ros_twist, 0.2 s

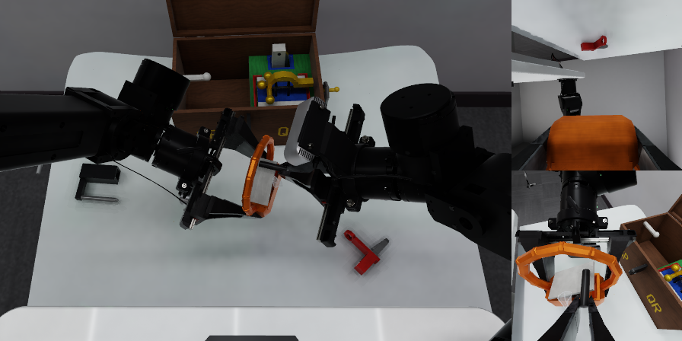R 234 -49 198, 32 78 -54, 94 -35 4, 8. L 232 -16 152, -30 -87 -39, 94 -35 4, 72. Camera 5 2 691, 43 -2 -90, -5 -100 0

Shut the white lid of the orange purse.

right_twist: {linear: {x: 0.005, y: -0.009, z: -0.021}, angular: {x: 0.00, y: -0.02, z: 0.00}}
right_gripper: {position: 0.003}
left_twist: {linear: {x: 0.000, y: 0.000, z: 0.000}, angular: {x: -0.01, y: -0.02, z: 0.02}}
left_gripper: {position: 0.061}
